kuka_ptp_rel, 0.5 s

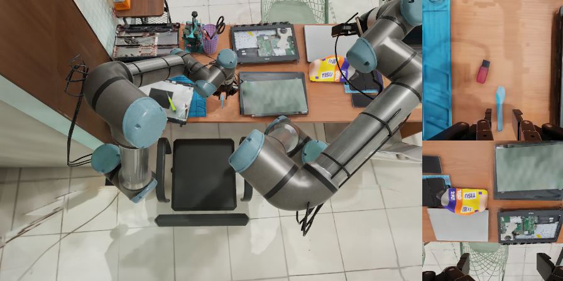R joints 44 -127 110 -95 -70 -42, 374 -464 442, 50 -2 -87, 0 100 -3, 87. L joints -130 -112 -108 -50 90 -220, 340 -59 52, 0 0 -100, 0 -100 0, 29. Camera -208 4 1136, 29 0 -96, -1 -100 0

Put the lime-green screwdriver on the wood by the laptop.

L: PTP_REL {A1 14.57, A2 13.48, A3 -15.56, A4 2.08, A5 0.01, A6 1.99}
L: GRIP(29.7)
